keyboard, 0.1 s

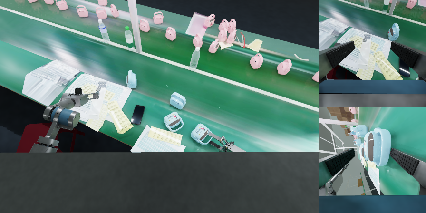R 310 941 295, -69 35 63, 26 94 -23, 90. L -410 747 507, -3 69 72, 100 1 3, 93. Base. Camera 1010, 0 88 48, 100 0 0

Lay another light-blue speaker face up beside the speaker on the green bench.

R> d11 r2 s8
